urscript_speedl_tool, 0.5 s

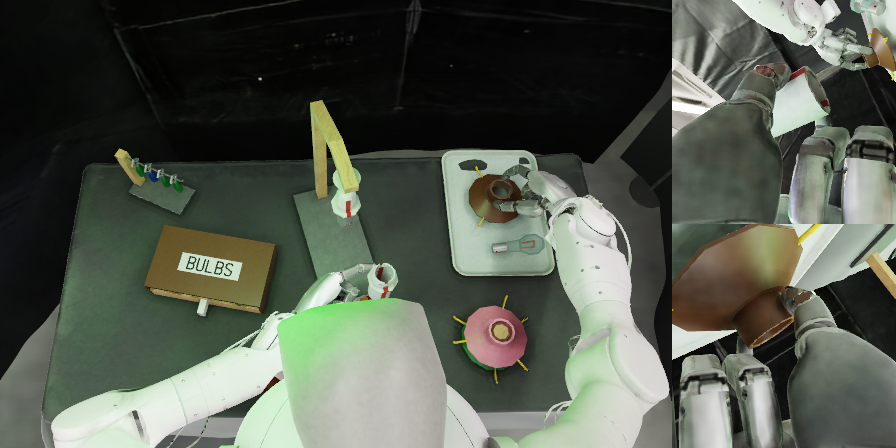R 379 1113 558, -57 79 23, -37 0 -93, 49, tips -53 -66 200, -51 -128 200, -26 -78 97, -6 -80 91, 13 -86 81. L 87 1015 303, 98 18 8, -11 16 98, 40, tips -48 73 196, -48 124 197, -25 79 97, -4 81 92, 15 86 82. Camera 1169, 0 92 40, 100 0 0

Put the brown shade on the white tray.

speedl(in_tool([0.019, -0.005, 0.023, 0.00, 0.00, 0.00]), a=5) # right
rq_move(161) # right
set_thumb([0.000, 0.000, 0.000]) # right
set_index([0.000, 0.000, 0.000]) # right
set_middle([0.000, 0.000, 0.000]) # right
set_ring([0.000, 0.000, 0.000]) # right
set_little([0.000, 0.000, 0.000]) # right
speedl(in_tool([0.000, 0.000, 0.000, 0.00, 0.00, 0.00]), a=5) # left
rq_move(183) # left
set_thumb([0.000, 0.000, 0.000]) # left
set_index([0.000, 0.000, 0.000]) # left
set_middle([0.000, 0.000, 0.000]) # left
set_ring([0.000, 0.000, 0.000]) # left
set_little([0.000, 0.000, 0.000]) # left
